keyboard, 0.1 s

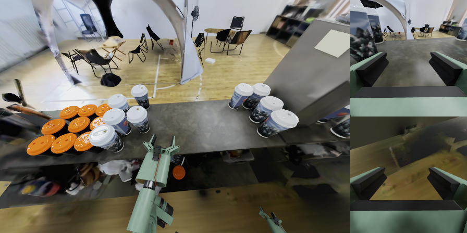R 791 1210 -133, 27 70 66, 92 0 -39, 75. L -56 423 206, 14 26 96, 99 -3 -14, 75. Base. Camera 483, -1 79 61, 100 1 0

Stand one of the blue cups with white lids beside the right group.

L> a22 f5 w3 k1 q4
